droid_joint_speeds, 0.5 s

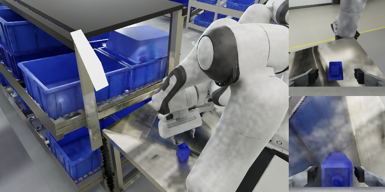R joints 16 12 17 -155 -13 166 121, 323 -61 60, 0 0 -100, -50 -87 0, 72. L joints 2 -5 -33 -157 -10 123 -138, 234 145 117, -48 16 -86, 32 95 0, 72. Camera -106 695 843, 58 -54 -61, -68 -73 0

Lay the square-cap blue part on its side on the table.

[0.00, 0.00, 0.00, 0.00, 0.00, 0.00, 0.00, 0.07, -0.01, 0.01, 0.01, 0.00, 0.00, 0.00, 0.00, 0.08]
